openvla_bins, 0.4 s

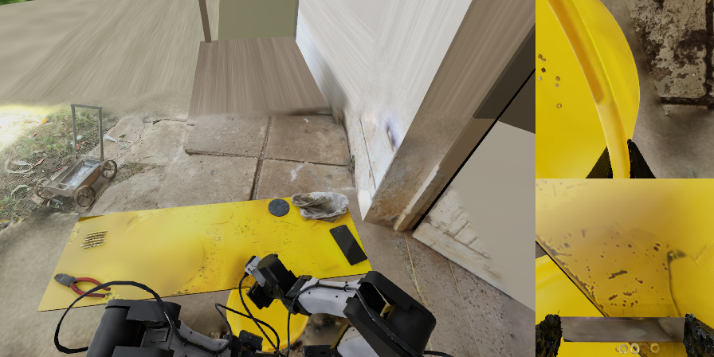R -32 335 838, -49 24 84, 62 -59 52, 77. L -42 492 771, 18 30 93, -28 93 -25, 8. Camera 868, 0 -67 -74

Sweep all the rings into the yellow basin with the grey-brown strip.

146 132 117 126 137 134 101 128 128 128 128 128 128 0
